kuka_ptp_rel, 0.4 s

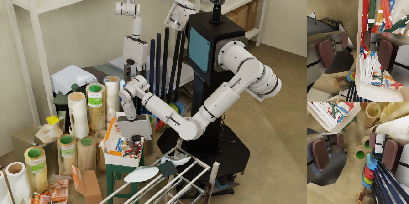R joints 26 60 -14 -105 106 78 45, 373 -249 655, 12 7 -99, 43 -90 -1, 70. L joints -131 -95 143 -80 -48 106 -129, 433 104 452, -23 -17 -96, 88 -45 -14, 52. Camera 862 1478 1755, -28 -78 -56, -94 34 0

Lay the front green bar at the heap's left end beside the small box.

R: GRIP(69.7)
L: PTP_REL {A1 -0.12, A2 0.31, A3 -0.20, A4 0.07, A5 -0.15, A6 0.01, A7 0.37}
L: GRIP(51.5)
